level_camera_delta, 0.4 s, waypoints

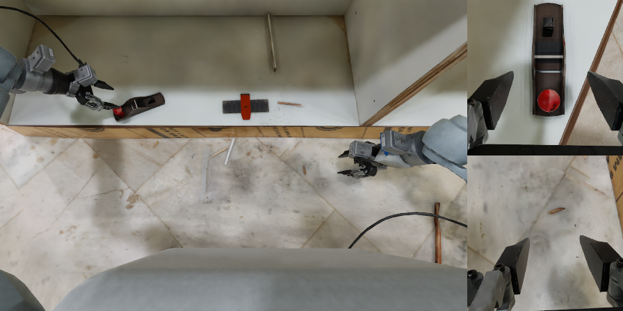R 326 740 180, -36 93 7, 16 -1 99, 49. L -382 715 394, 49 85 21, 40 0 -92, 69. Camera 927, 0 96 27, 100 0 0

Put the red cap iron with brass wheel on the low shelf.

R568525357499502498501 L500500500500500500501
